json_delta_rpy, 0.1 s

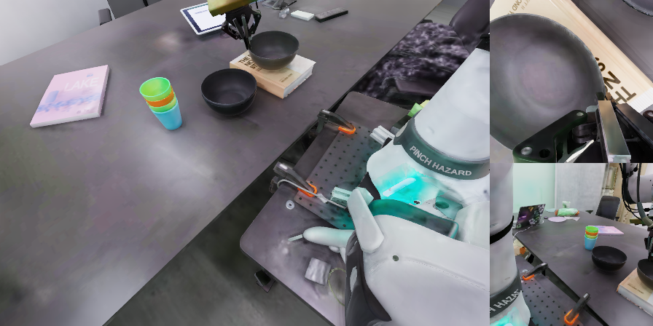R 561 -169 107, -18 -17 -97, 75 62 -25, 4. Camera 107 370 472, 38 -39 -84, -77 -63 -5

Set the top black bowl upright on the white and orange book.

{"arm": {"grip": 0.30}}
